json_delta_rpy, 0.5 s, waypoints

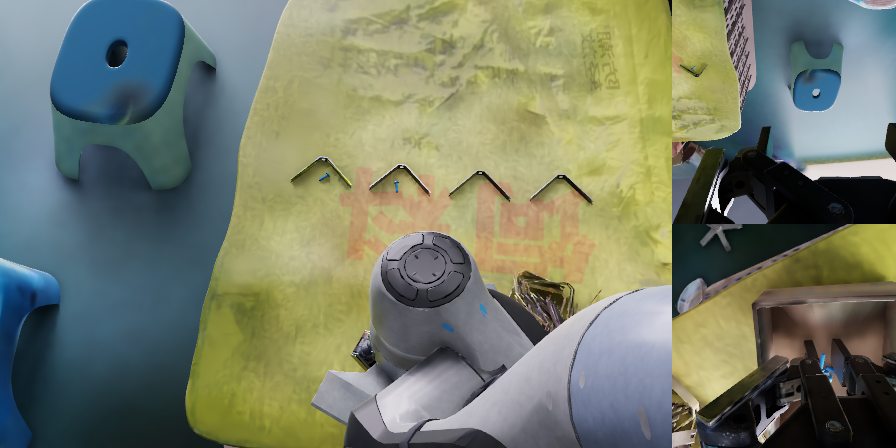R 306 -64 18, -3 -5 -100, 44 90 -5, 18. L 349 361 394, 48 -1 -88, 1 100 -1, 88. Camera 70 3 950, 43 3 -90, 7 -100 0

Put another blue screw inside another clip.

{"right": {"position": {"x": -0.5, "y": 0.5, "z": 6.8}, "rotation": {"roll": -0.2, "pitch": -0.2, "yaw": 0.2}, "grip": 0.00}}
